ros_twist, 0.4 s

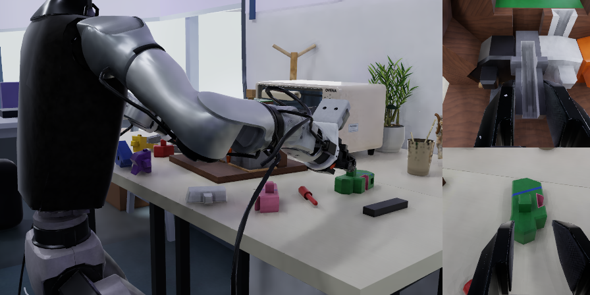R 381 -214 59, 89 25 -39, 27 -96 0, 32. L 312 128 48, 87 -7 -48, -8 -100 1, 22. Camera -232 -733 236, 55 81 -19, 83 -56 0

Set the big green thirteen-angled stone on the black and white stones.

right_twist: {linear: {x: 0.000, y: 0.001, z: -0.001}, angular: {x: 0.00, y: 0.00, z: 0.00}}
right_gripper: {position: 0.033}
left_twist: {linear: {x: 0.000, y: 0.000, z: 0.000}, angular: {x: 0.00, y: 0.00, z: 0.00}}
left_gripper: {position: 0.009}
